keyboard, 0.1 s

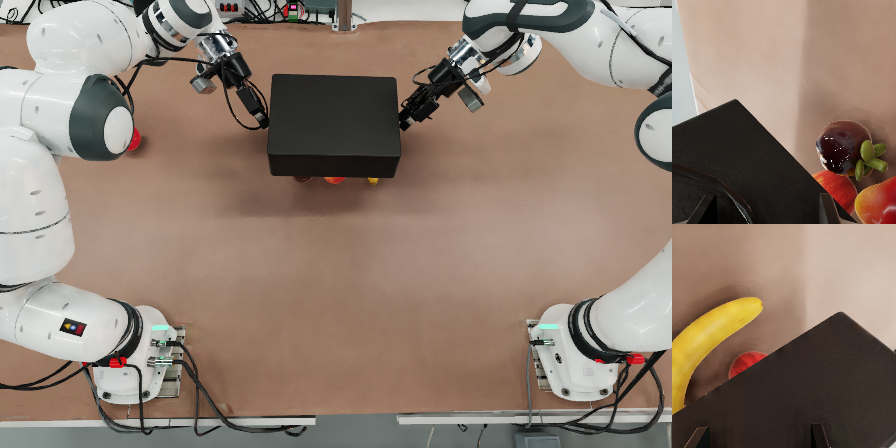R 170 852 591, -66 62 -42, -4 -59 -81, 61. L -169 855 585, 51 55 -67, -6 80 60, 60. Camera 1028, 1 94 35, 100 -1 0

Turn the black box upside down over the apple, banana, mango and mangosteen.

R> f13 x1 L> f14
